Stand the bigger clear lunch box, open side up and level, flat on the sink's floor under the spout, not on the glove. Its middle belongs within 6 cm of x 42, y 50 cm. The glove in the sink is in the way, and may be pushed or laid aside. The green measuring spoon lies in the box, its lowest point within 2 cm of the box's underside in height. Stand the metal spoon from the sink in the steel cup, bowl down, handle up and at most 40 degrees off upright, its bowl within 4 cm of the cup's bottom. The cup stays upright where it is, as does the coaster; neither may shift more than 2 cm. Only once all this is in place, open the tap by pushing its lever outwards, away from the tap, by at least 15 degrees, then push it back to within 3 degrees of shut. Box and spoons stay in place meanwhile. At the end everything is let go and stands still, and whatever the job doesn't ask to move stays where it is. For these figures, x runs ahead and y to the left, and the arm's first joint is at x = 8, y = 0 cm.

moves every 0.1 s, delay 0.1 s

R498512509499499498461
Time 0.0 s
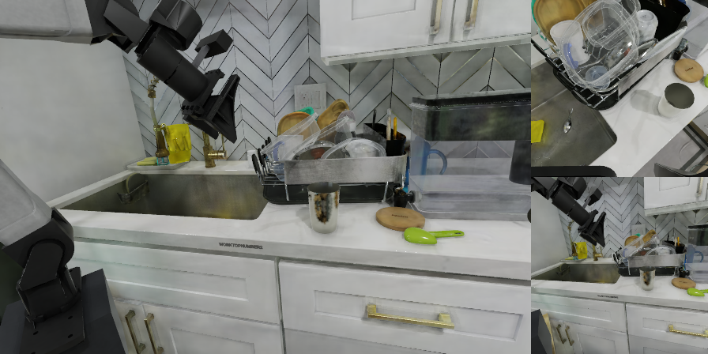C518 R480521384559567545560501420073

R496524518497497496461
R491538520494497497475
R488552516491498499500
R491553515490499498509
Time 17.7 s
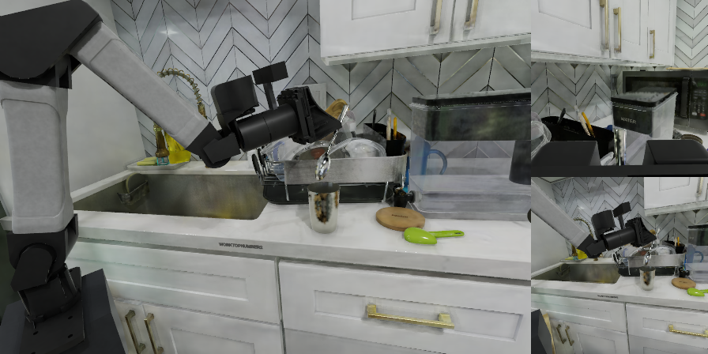C518 R538517381592480534534500406008

R502515500500502500492
R503530499500504500492
R506548499499505502492
R508557499498505507492
R507558499497505508492
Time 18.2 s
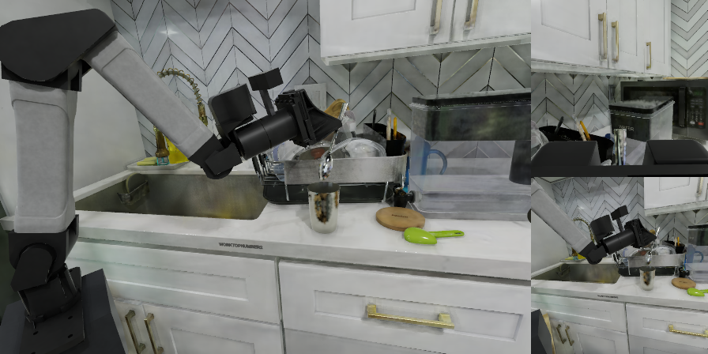C518 R539519380591473531532500405008

R504545500498505505492
R503540500498505504492
R503541500497504505492
R503538500497504505492
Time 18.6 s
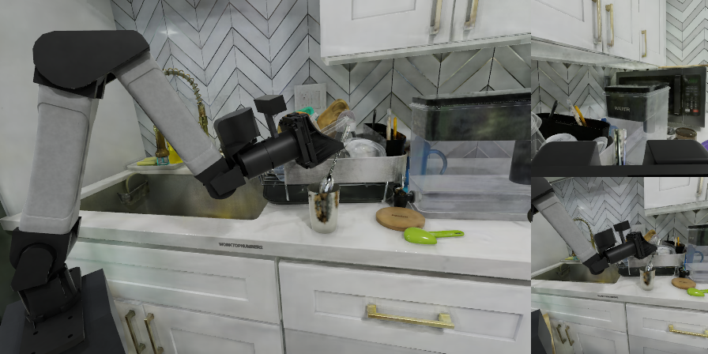C518 R539529380593475528529501404008

R502531500497503505492
R500528500497503504492
R499526500497502504492
R499529500497502504492
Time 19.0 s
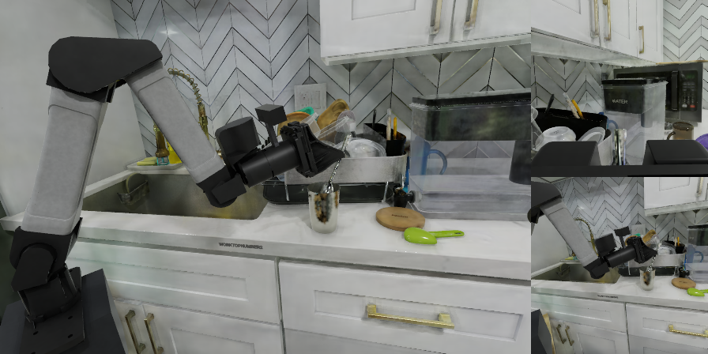C518 R539532379593475527528501404008

R499531501497502505492
R499531501497502505492
R499529501497502504492
R499525501497501504492
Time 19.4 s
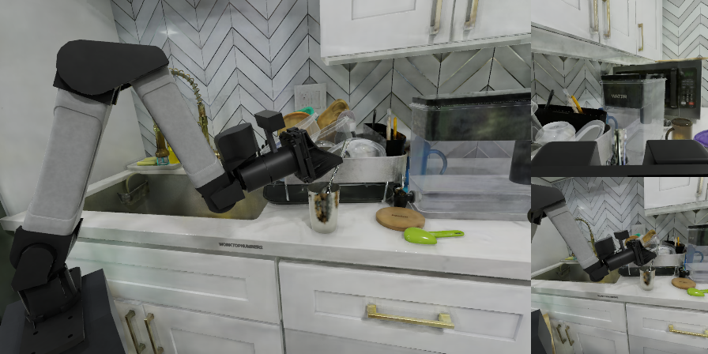C518 R538535379593475526527502404008

R500523501497501504492
R501521501497501504492
R501520501497501504492
R501521501497501504492
R501521502497501504492
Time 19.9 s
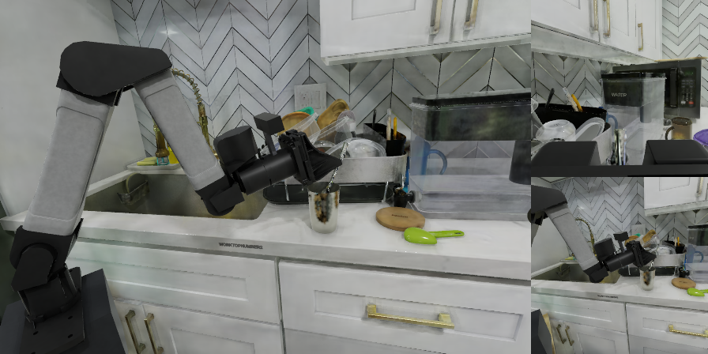C518 R538536379593476526527501404008

R501517501497501503492
R501509501
R500503500
hold
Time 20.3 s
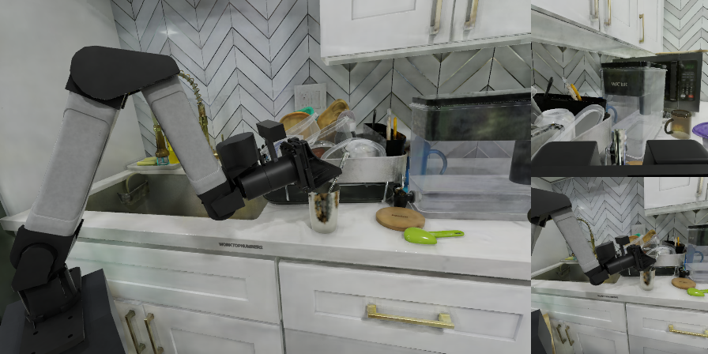C518 R538541379594479526527500404008

hold
hold
hold
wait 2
R500500500501500500540
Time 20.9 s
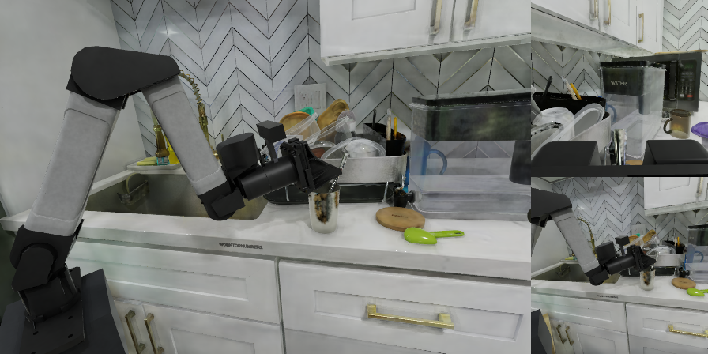C518 R538541379594479526526499404008

R500500500501500500540
R500500500501500500540
R500500500500500501538
R490499497500500502520
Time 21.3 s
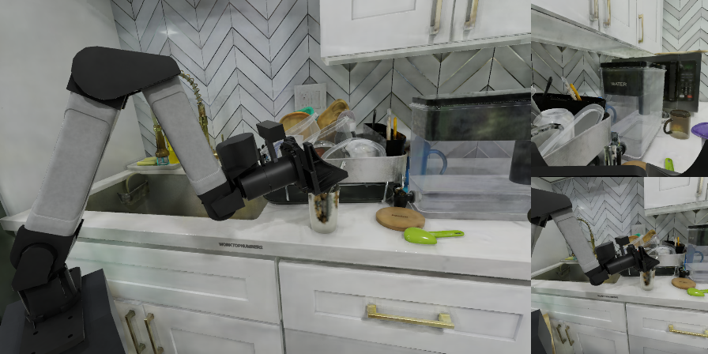C518 R538541379594479526526500404060

R479498494500500502510
R476485493499499507500
R480463493500498508500
R488440494502496508500
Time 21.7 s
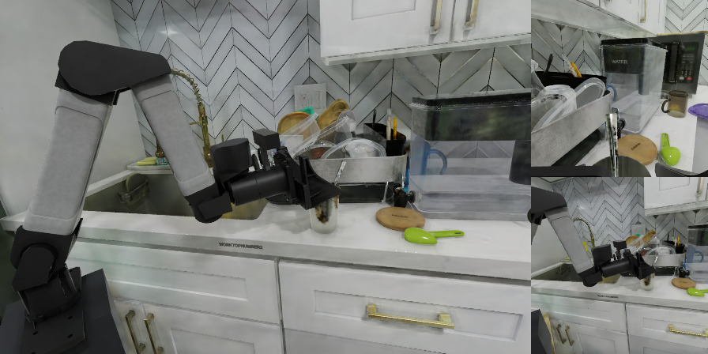C518 R531547377596496527527498404075

R492433494502495509500
R499444490501492510500
R509445483502491506500
R516457475501489504500
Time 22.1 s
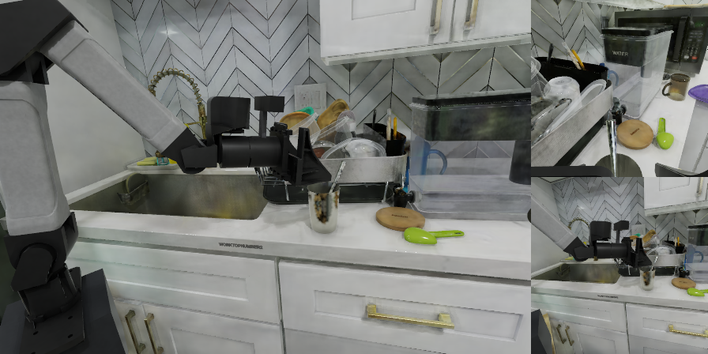C518 R528539374594516530530500405075

R518470472500486503500
R513475481500486500500
R515483484498484499500
R518495484496483501500
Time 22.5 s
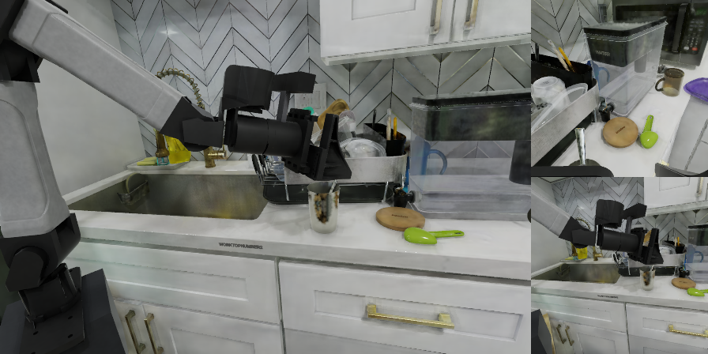C518 R533535363590524536536503407075

R520503479495483502500
R524507479495483502500
R528507484494482501500
R528503490495482499500
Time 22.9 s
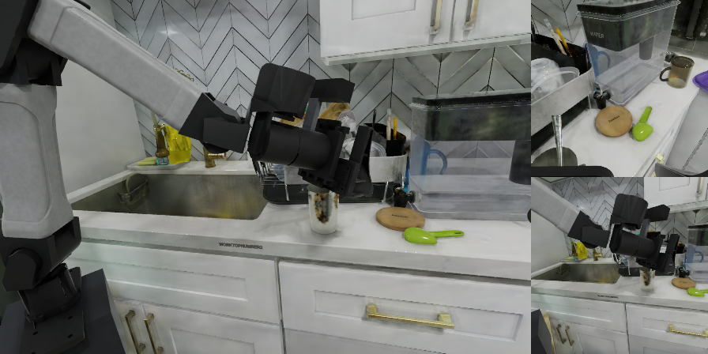C518 R540543354581536547549503413075

R529505492494482499500
R531507493494482500500
R532506493494484499500
R534507494494484498500
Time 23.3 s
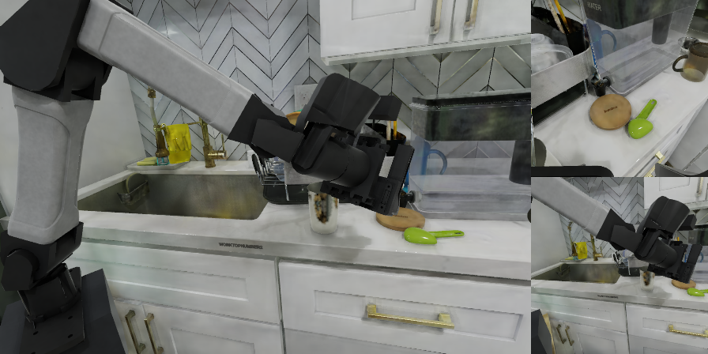C518 R548552352569545556562503421075

R534506496494485498500
R533504496494486497500
R527500496496489495500
R523497496497491495500
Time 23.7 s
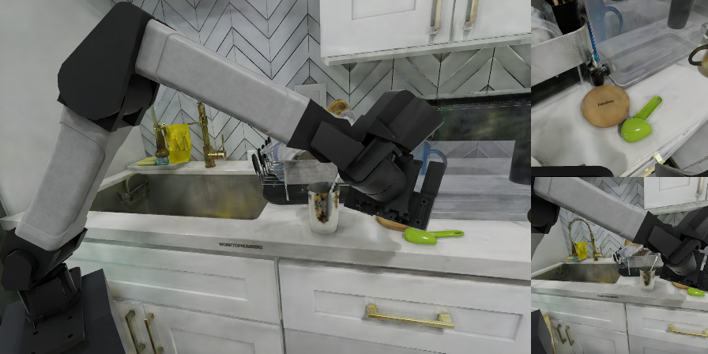C518 R556558352560552561570503429075

R520496496497492496500
R519495495498493496500
R515493495499495495500
R512494496499496496500
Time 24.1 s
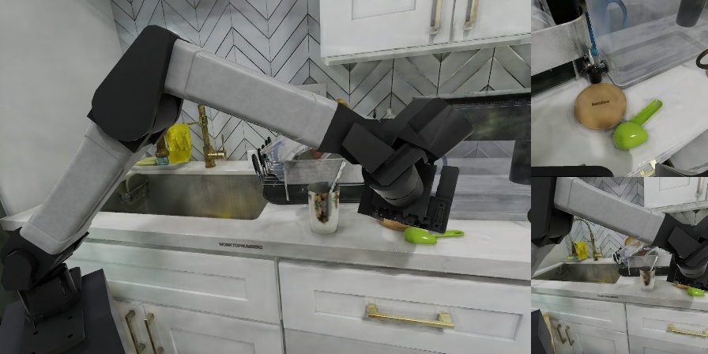C518 R560561352555554564575501434075

R511494496500497497500
R512495496500497498500
R510494496500497498500
R510495496500497498500
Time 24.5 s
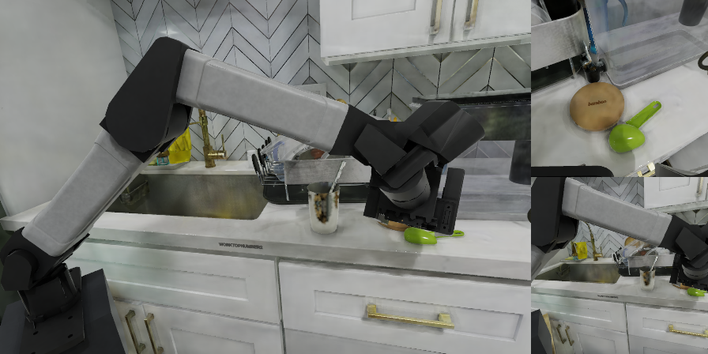C518 R562562352553555564577500436075

R511494497500496497500
R510493497500497497500
R508493497500498497500
R506492497501498497500
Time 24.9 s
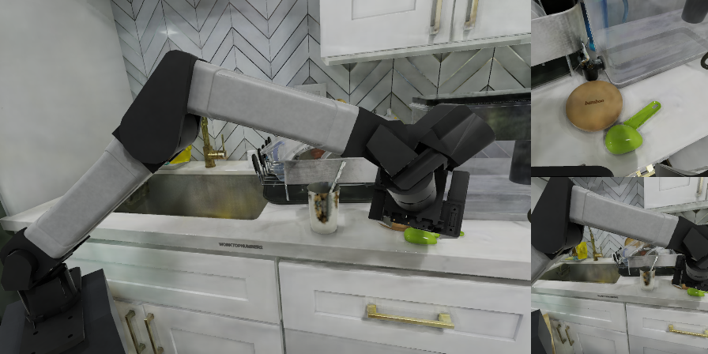C518 R564564352551557565578500438075

R505491497501499497500
R505491497501499497500
R504491497501499497500
R504492497
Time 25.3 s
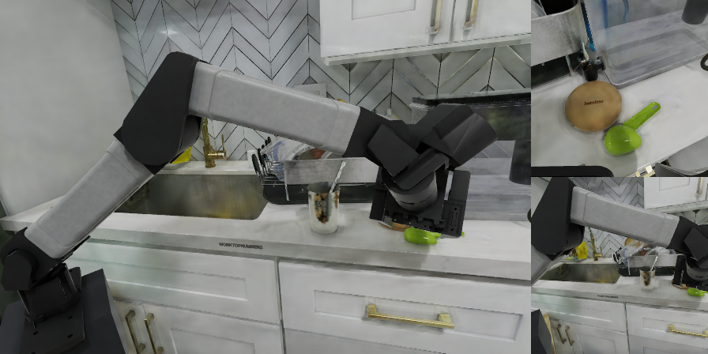C518 R565563352552556565579499438075

R503494497
R502497497
R501499498
R499502499
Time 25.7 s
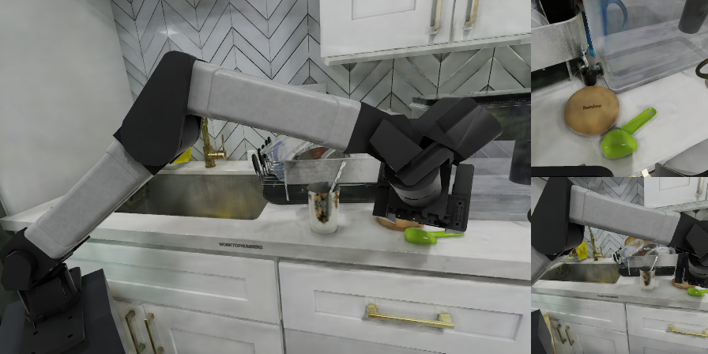C518 R566561351552554566579498439075

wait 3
R499502500
hold
R499502500
R499502500
hold
R505506508
R510510515500499501500
R515514520
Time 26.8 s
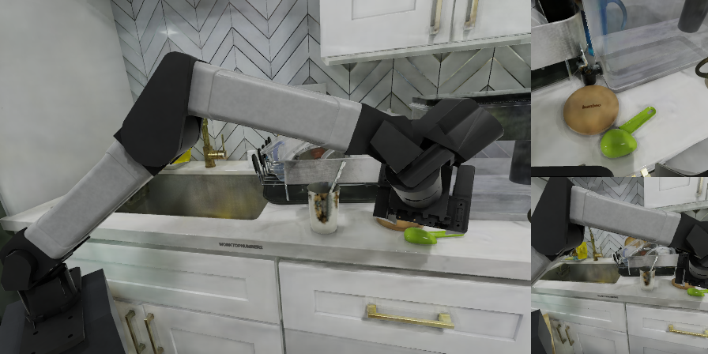C518 R567563351552554566579498439075

R514513521500499501500
R512508522
R510504518
R508503512
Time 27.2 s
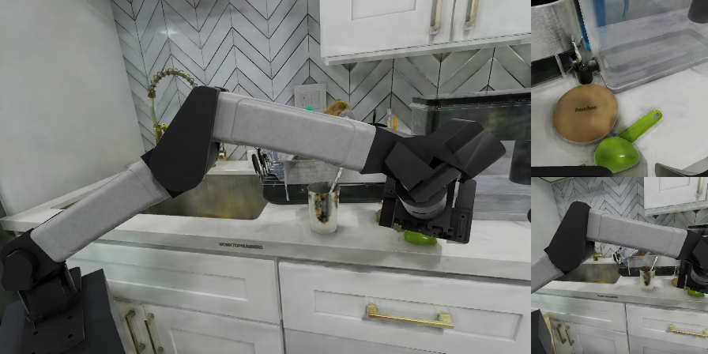C518 R570569356550555567580500440075

R507503508
R507502506
R506501507
R506501507
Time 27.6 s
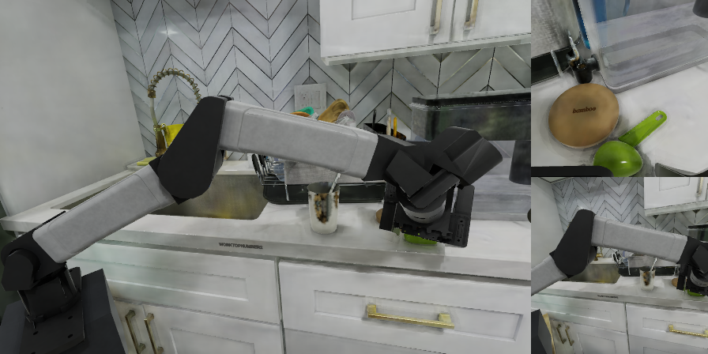C518 R571571357550555567580500440075

R506502508
R505505508
R503505508
R503502507
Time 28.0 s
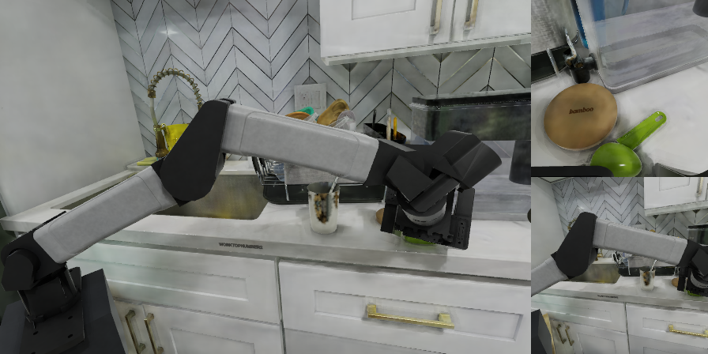C518 R572572357550554567580499440075

R502502507
R502502507
R502502507
R502502507
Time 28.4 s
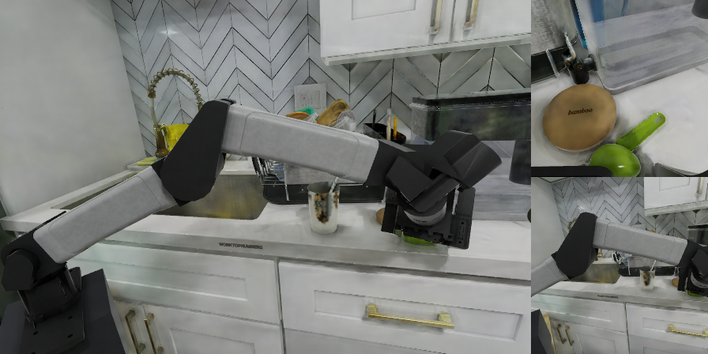C518 R572572357551554567580499440075

R501502506
R501502506
R500502504
R499502503
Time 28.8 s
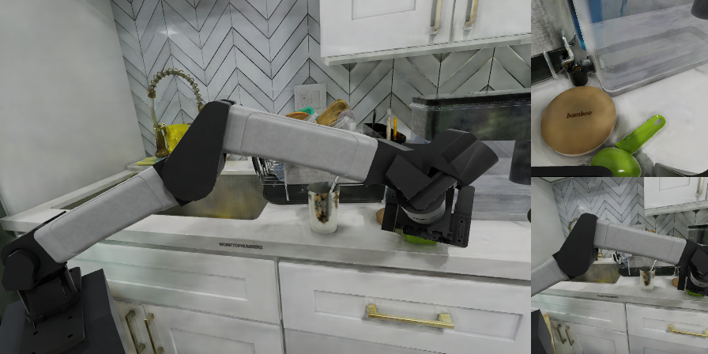C518 R573572358552555566579499439075

R499502501
R499502501
R499502501
R499502501
R499502501
R499502501
R499502501
R499502501
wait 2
R499501500500499500495
R499501500500499500495
R499501500500499500490
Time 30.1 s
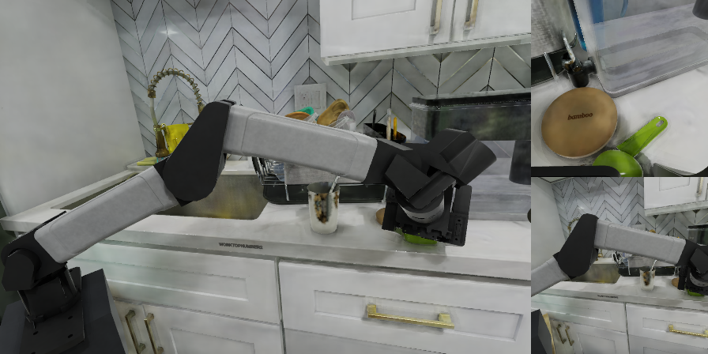C518 R573572359551555566579499439068

R500501498500500500490
R500501498500500500490
R501501495499500499490
R501500495499500499495
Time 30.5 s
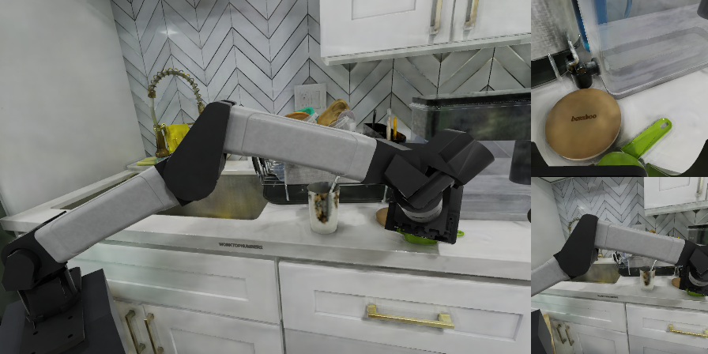C518 R572572360550554567580500440054

R501501495499501499490
R499481495499501498495
R495462494499502497495
R488450493498504494495
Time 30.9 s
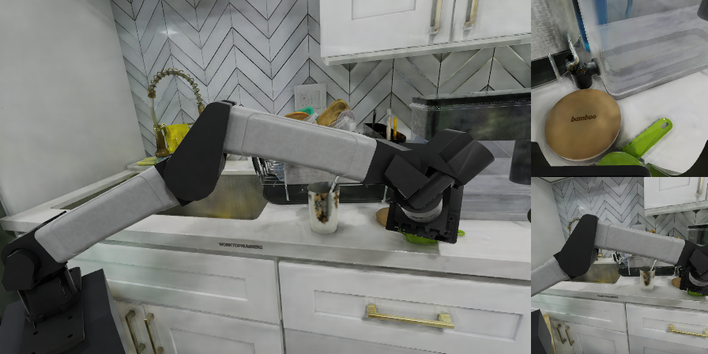C518 R572572360551554567580499440053

R483438491497505491505
R480428491497506486500
R488430494499505486500
R484429495499505485500
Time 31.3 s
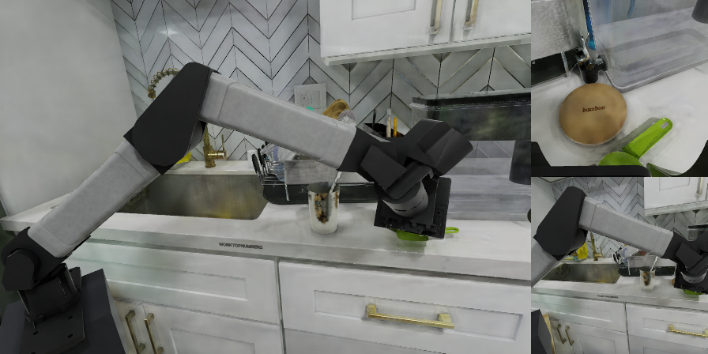C518 R566567358555555562577494437053

R476428494498507483500
R464426493497508482500
R460419498497508481500
R473430500499506484500
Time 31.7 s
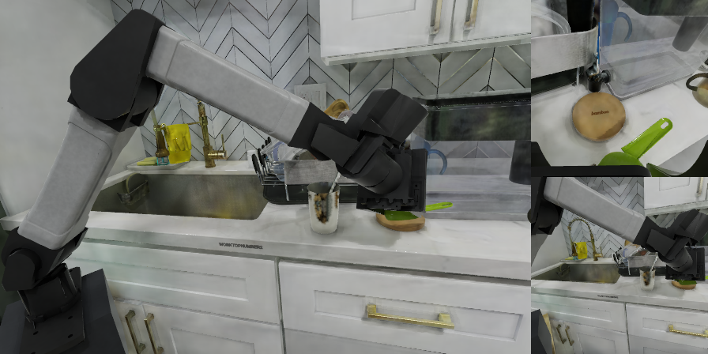C518 R558555356567549556572479434053

R472432504499506485500
R466439510498505486500
R457439516498504487500
R457431525498501486500
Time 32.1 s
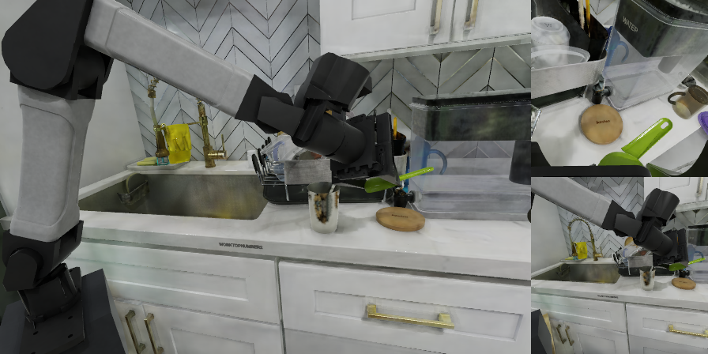C518 R549541359575543551565467432053

R458428529498500486500
R457432532498499488500
R456440534498499490500
R461450531498499492500
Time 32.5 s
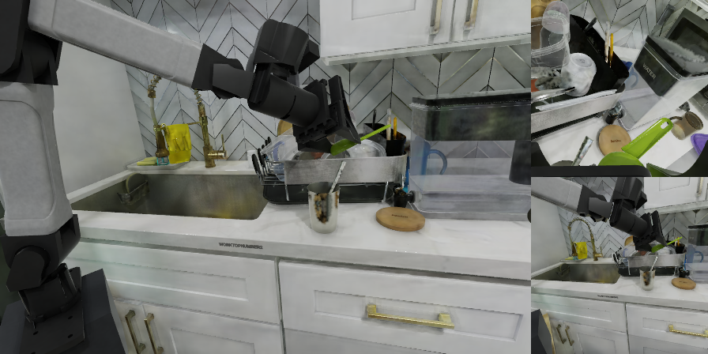C518 R535524374577537553564457437053

R466457526499499494500
R469460522499499495500
R479463511501500494500
R480456514501500493500
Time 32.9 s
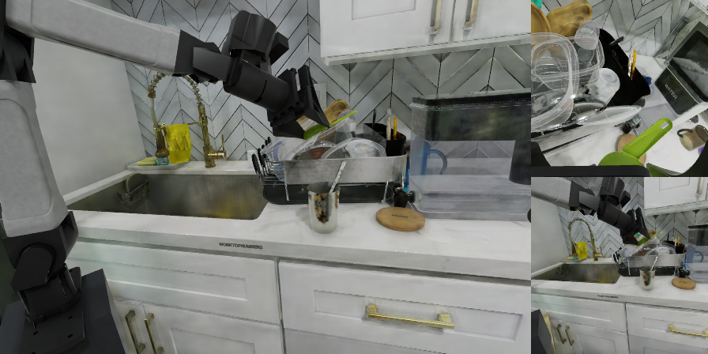C518 R527521384574540554567455441053

R477451519502499492500
R475447525502498492500
R474444530503498492500
R476446530503499492500
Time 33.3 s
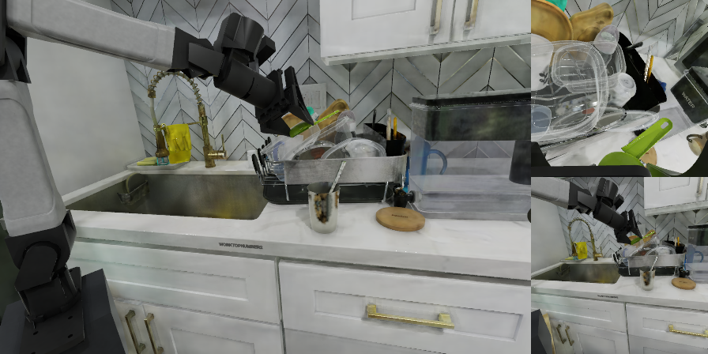C518 R520520392572544554570453446053

R479450525503500493500
R480459526503501496500
R481467527502501499500
R484474526503502500500
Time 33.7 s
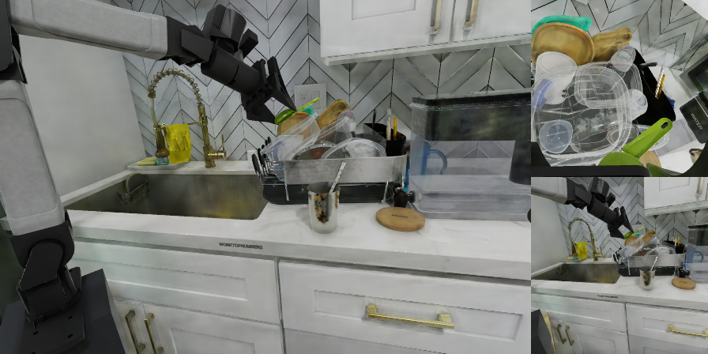C518 R513513404570545555571449451053

R486485528502502502500
R488491527501503504500
R489491527501503504500
R491490523503503503500
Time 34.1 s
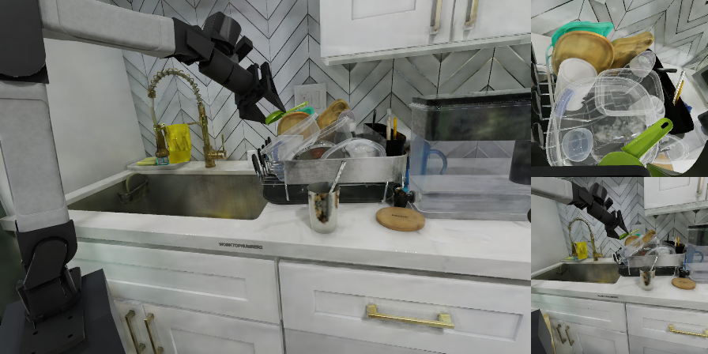C518 R508516415567552553574451455053

R494488518504504502500
R496487513505504502500
R497486511505503502500
R497484509505503502500
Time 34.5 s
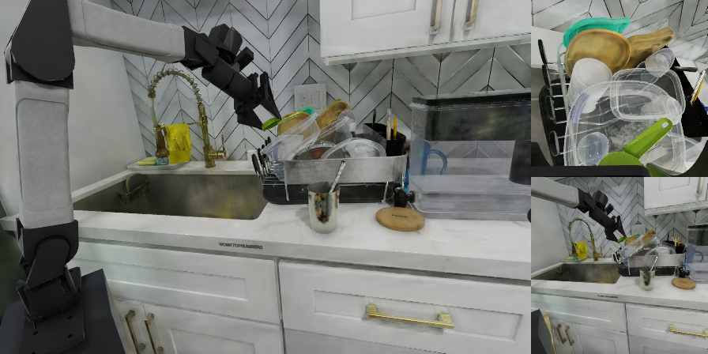C518 R506520421565558550576453456053

R497482508505502501500
R497481508506502500500
R497482508506502500500
R497483507505502501500
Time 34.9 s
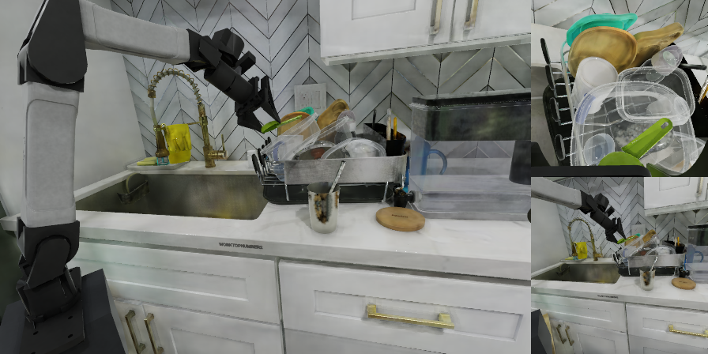C518 R505522424563560548577454455053

R497484507505502501500
R498481505506501500500
R498479503506501499500
R498477502506501499500
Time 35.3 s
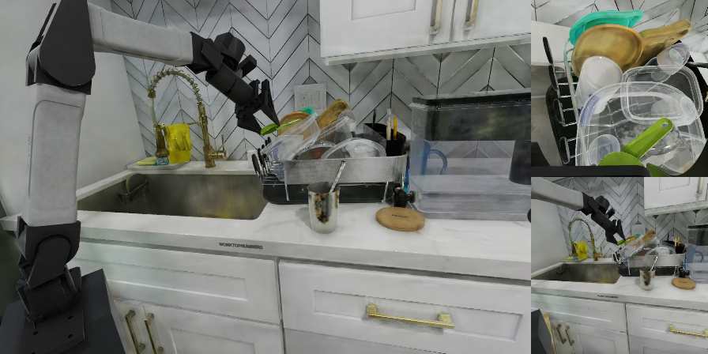C518 R505524425562562547578455456053

R499477502507501498500
R499477502507501498500
R498478502506501499500
R498479501506501499500
